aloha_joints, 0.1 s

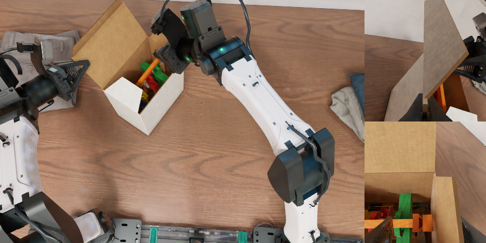R joints 34 123 113 -36 -18 -16, 454 111 224, 39 62 -68, 84 -54 -1, 54. L joints 30 84 59 -16 68 4, 373 288 269, 71 -65 -26, -44 -70 56, 3. Camera 48 39 921, 29 2 -96, 6 -100 0
[0.517, 1.466, 1.029, -0.283, 1.181, 0.063, 0.03, 0.593, 2.146, 1.980, -0.627, -0.319, -0.282, 0.58]

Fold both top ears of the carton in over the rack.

[0.518, 1.473, 1.045, -0.301, 1.183, 0.080, 0.00, 0.592, 2.191, 1.994, -0.624, -0.310, -0.292, 0.59]
